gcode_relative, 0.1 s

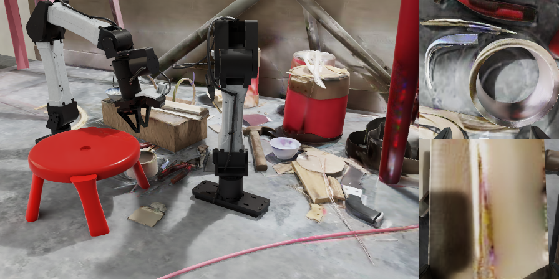R 255 -136 185, 34 32 -88, 67 -74 -1, 64. L 32 3 138, 5 -24 -97, -98 -18 0, 44. Camera -866 -771 603, 78 48 -40, 52 -85 0

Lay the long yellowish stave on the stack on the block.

T1 G91 G1 X1.6 Y22.3 Z-3.1 A0.2 B0.1 C5.9 S23.6
T2 G91 G1 X0.0 Y0.0 Z0.0 A0.0 B0.0 C0.0 S44.1
